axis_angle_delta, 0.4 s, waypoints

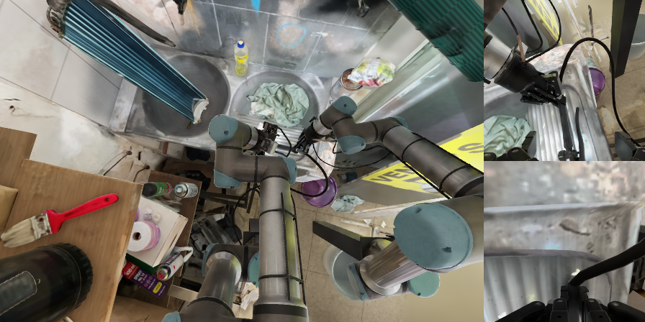R 453 104 -4, -34 37 -86, -88 18 43, 15. L 424 232 173, 4 -53 -85, -89 37 -27, 87. Camera 246 324 985, 14 2 -99, 4 -100 -2

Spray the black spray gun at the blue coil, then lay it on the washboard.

right position: 0.0 -0.1 -0.4; rotation: 0.49 0.87 -0.07 0.3; gripper: 0.3
left position: 0.0 0.1 0.2; rotation: -0.50 0.54 0.68 0.4; gripper: 8.8
